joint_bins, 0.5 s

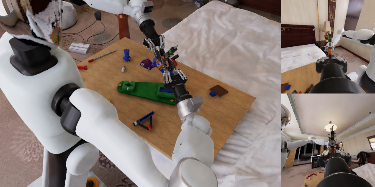R joints -14 0 -45 113 99 41 -51, 407 -175 466, 40 84 37, 91 -42 -4, 20. L joints -60 -69 98 -80 -104 -7 65, 415 -156 449, -40 -84 -36, -91 41 5, 15. Camera -198 -616 1003, 52 49 -70, 69 -72 0

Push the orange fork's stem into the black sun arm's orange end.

128 128 128 128 128 129 128 0 128 128 129 128 127 128 127 120
